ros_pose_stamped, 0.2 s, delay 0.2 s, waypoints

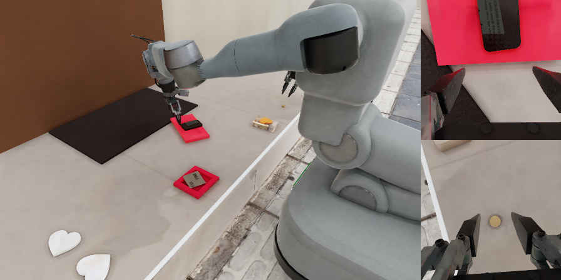R 322 -479 75, 16 52 -84, 95 -30 0, 41. L 607 36 66, -7 -14 -99, -87 49 -1, 84. Camera -149 814 686, 49 -67 -56, -81 -59 0
right_pose: {position: {x: 0.3217, y: -0.4786, z: 0.0747}, orientation: {x: -0.773, y: -0.567, z: -0.229, w: 0.169}}
right_gripper: {position: 0.0409}
left_pose: {position: {x: 0.6068, y: 0.0359, z: 0.0660}, orientation: {x: 0.502, y: -0.862, z: 0.042, w: 0.067}}
left_gripper: {position: 0.0836}

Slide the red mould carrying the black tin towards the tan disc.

right_pose: {position: {x: 0.3209, y: -0.4786, z: 0.0741}, orientation: {x: -0.774, y: -0.564, z: -0.233, w: 0.166}}
right_gripper: {position: 0.0416}
left_pose: {position: {x: 0.6067, y: 0.0418, z: 0.0099}, orientation: {x: 0.508, y: -0.858, z: 0.038, w: 0.067}}
left_gripper: {position: 0.0851}
